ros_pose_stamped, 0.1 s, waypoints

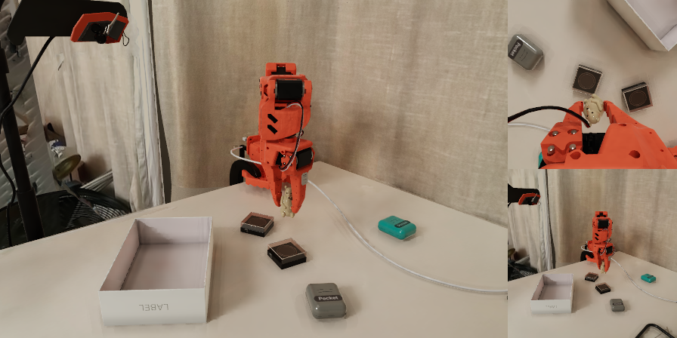R 204 -122 86, 1 0 -100, -97 -24 -1, 23. Camera 578 -412 314, -79 50 -36, 53 85 1
pose: {position: {x: 0.2039, y: -0.1218, z: 0.0858}, orientation: {x: -0.788, y: 0.616, z: -0.005, w: 0.001}}
gripper: {position: 0.0233}

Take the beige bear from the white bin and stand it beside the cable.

pose: {position: {x: 0.2086, y: -0.0800, z: 0.0871}, orientation: {x: -0.831, y: 0.556, z: -0.001, w: 0.001}}
gripper: {position: 0.0096}
